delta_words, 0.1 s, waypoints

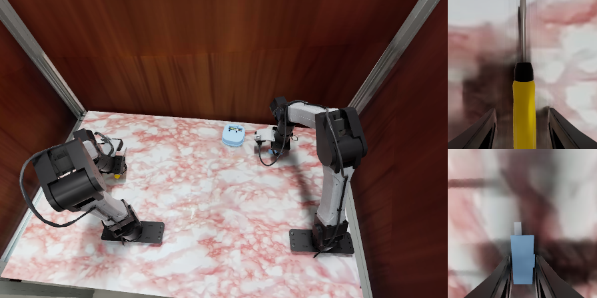R 213 835 531, -5 100 -1, 11 1 99, 26. L -412 833 450, 3 94 33, 100 -1 -5, 49. Camera 849, 0 84 54, 100 0 0

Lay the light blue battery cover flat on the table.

R right 1 up 2 tipleft 1 open 16 L up 1 tipaway 0 open 1
